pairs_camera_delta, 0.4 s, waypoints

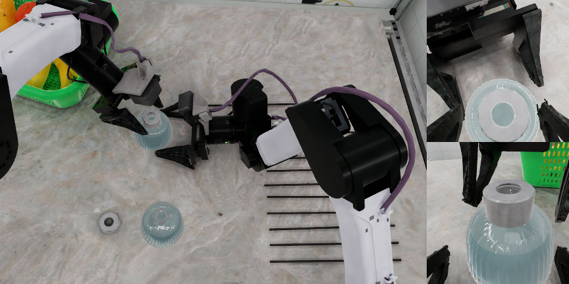R -99 -19 768, -99 4 10, 1 -87 49, 91. L -123 -49 731, 61 60 53, -39 80 -45, 63. Camera 708, 9 -45 -89

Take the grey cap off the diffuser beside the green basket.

R: position x=-15 y=-7 z=-1 rotation rx=+1.5 ry=-1.1 rz=+1.3 grip=+1 | L: position x=+2 y=+0 z=-3 rotation rx=-0.6 ry=-0.1 rz=-0.6 grip=+1
